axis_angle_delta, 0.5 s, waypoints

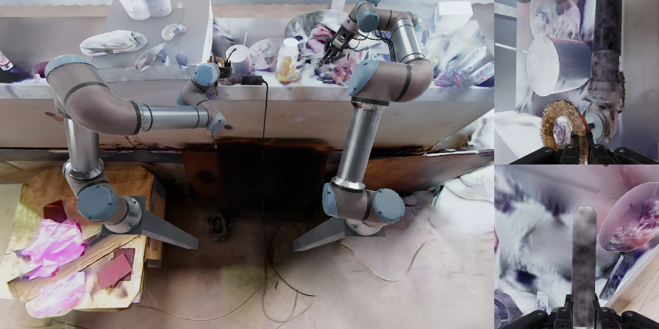R 770 -407 85, -20 38 -90, -89 -46 1, 20. L 654 135 134, 70 0 -71, -71 0 -70, 10. Camera -203 -17 1087, 37 0 -93, 1 -100 0

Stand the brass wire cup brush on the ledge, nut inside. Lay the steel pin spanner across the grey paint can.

right position: 0.0 0.0 0.3; rotation: 0.09 -0.56 0.82 0.6; gripper: 0.0
left position: 0.1 -0.2 0.5; rotation: 0.14 -0.81 -0.56 0.6; gripper: 0.0
